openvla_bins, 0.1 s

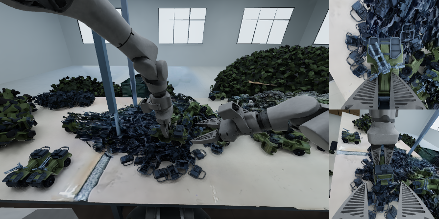R 144 102 587, -66 27 70, 40 -67 63, 85. L 18 120 672, 17 76 63, 29 -64 71, 29. Base. Camera 605, 0 -89 -46

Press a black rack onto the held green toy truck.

131 127 125 128 128 128 183 117 124 128 122 121 121 0 128 128 128
